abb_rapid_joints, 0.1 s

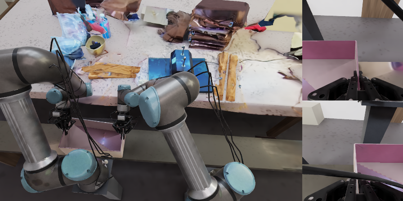R joints 129 -39 89 -103 -65 29, 249 215 110, -69 0 -73, -1 100 2, 6. L joints 107 -55 121 -116 -79 12, 246 571 115, -66 0 -75, -2 100 2, 6. Camera -155 22 1158, 55 3 -84, 8 -100 1
T_ROB_R: MoveAbsJ [129.1,-39.4,88.9,-103.3,-64.6,29.4], vmax, fine, tool0;
T_ROB_R: g_MoveTo 6.0;
T_ROB_L: MoveAbsJ [106.8,-54.9,120.8,-116.3,-79.2,11.6], vmax, fine, tool0;
T_ROB_L: g_MoveTo 5.5;

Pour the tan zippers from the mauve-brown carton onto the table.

T_ROB_R: MoveAbsJ [129.2,-38.8,88.9,-103.8,-64.5,29.7], vmax, fine, tool0;
T_ROB_R: g_MoveTo 0.3;
T_ROB_L: MoveAbsJ [106.8,-54.0,120.9,-117.0,-79.2,11.8], vmax, fine, tool0;
T_ROB_L: g_MoveTo 0.0;
